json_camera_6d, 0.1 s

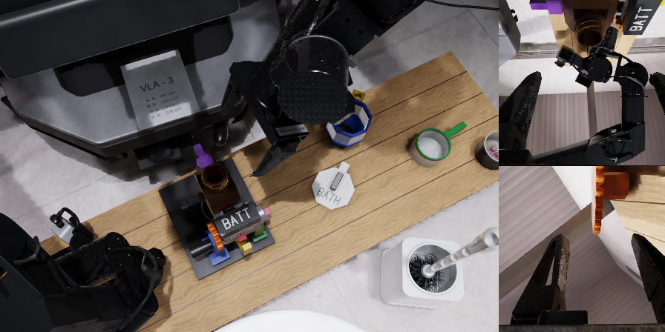R -337 194 682, -86 42 30, 51 58 64, 49. L -7 -34 571, -43 55 71, 44 82 -36, 87. Camera 912, 0 -35 -94
{"right": {"position": [-0.337, 0.194, 0.682], "rotation": [-0.098, -0.698, 0.709, 0.507, 0.578, 0.639], "gripper": 0.049}, "left": {"position": [-0.007, -0.034, 0.571], "rotation": [0.785, -0.159, 0.598, 0.444, 0.819, -0.364], "gripper": 0.087}}

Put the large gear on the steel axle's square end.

{"right": {"position": [-0.337, 0.194, 0.682], "rotation": [-0.099, -0.699, 0.709, 0.507, 0.577, 0.640], "gripper": 0.050}, "left": {"position": [-0.007, -0.034, 0.572], "rotation": [0.786, -0.160, 0.598, 0.443, 0.819, -0.364], "gripper": 0.086}}
